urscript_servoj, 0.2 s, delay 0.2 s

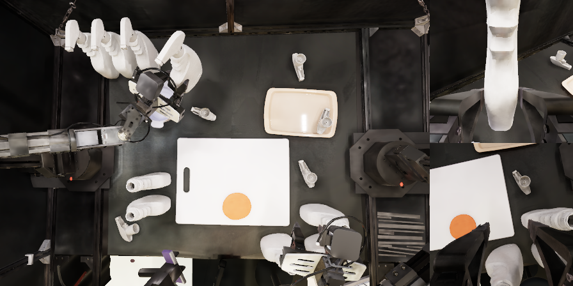R joints 40 5 -3 -24 109 137, -146 -185 247, 53 -1 -85, -13 -99 -8, 47. L joints 11 -11 48 -84 -41 62, 219 128 179, 76 -51 -41, -56 -83 0, 38. Camera 2 -16 856, 7 7 -100, 1 -100 -7
servoj([0.7064, 0.0840, -0.0576, -0.4148, 1.9097, 2.3896]) # right
rq_move(49) # right
servoj([0.1967, -0.1934, 0.8337, -1.4677, -0.7069, 1.0825]) # left
rq_move(87) # left

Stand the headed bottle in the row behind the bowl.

servoj([0.7813, -0.0309, 0.0097, -0.2411, 1.8360, 2.5081]) # right
rq_move(43) # right
servoj([0.2406, -0.0985, 0.7632, -1.5491, -0.8583, 1.0423]) # left
rq_move(255) # left
